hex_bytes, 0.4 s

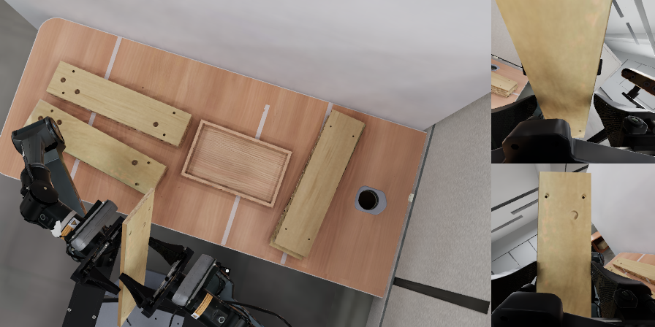R -204 1122 -43, -79 -13 59, 42 59 69, 91. L -235 1166 -63, 80 13 -59, -41 -59 -69, 99. Camera 1521, 0 99 13, 100 0 0

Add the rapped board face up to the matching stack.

8017FA80080580281070F8007FA7FF7FF8067F67DF
